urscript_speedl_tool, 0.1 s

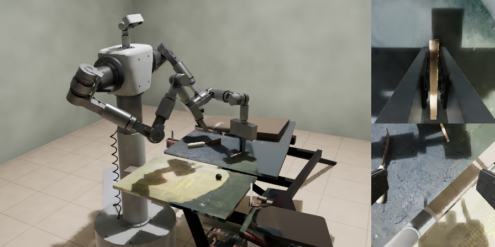R 94 685 1824, 48 87 15, 30 0 -95, 94. L 328 856 1887, 1 100 -1, 63 -2 -78, 8. Camera 876, 0 34 94, 100 0 0

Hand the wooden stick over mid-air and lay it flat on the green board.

speedl(in_tool([0.000, 0.000, 0.000, 0.00, 0.00, 0.00]), a=5) # right
rq_move(0) # right
speedl(in_tool([0.000, 0.000, -0.049, 0.00, 0.00, 0.00]), a=5) # left
rq_move(255) # left
